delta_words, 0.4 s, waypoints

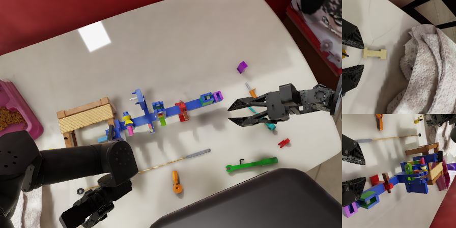R 192 781 194, -82 57 -1, -1 0 100, 24. L -293 876 -127, -58 73 -38, -57 -2 82, 31. Camera 942, 0 97 24, 100 0 0

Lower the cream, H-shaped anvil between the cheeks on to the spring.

R right 0 open 1 L left 42 down 55 near 38 tipnear 2 cw 2 tipleft 1 open 1
